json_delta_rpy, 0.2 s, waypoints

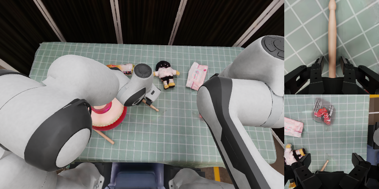R 328 -260 308, 0 -1 -100, -100 3 0, 85. L 420 -2 21, 0 0 -100, -84 54 1, 36. Camera 131 -9 874, 35 1 -94, 6 -100 1

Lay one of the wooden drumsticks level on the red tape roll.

{"right": {"grip": 0.53}, "left": {"position": {"x": 0.1, "y": 0.3, "z": 0.3}, "rotation": {"roll": 0.1, "pitch": 0.0, "yaw": 0.0}, "grip": 0.00}}
